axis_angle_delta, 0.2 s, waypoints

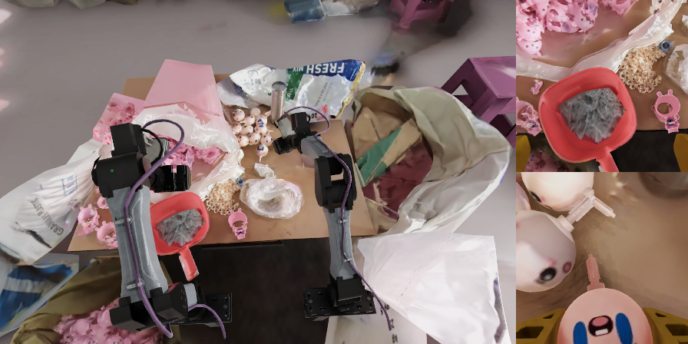R 603 -98 24, 57 33 -75, 49 -87 -1, 45. L 272 256 313, 48 -2 -88, -1 -100 2, 93. Camera -119 24 936, 54 -2 -84, -5 -100 -1

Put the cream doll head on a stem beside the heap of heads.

right gripper: 6.8
left position: 0.0 0.0 0.0
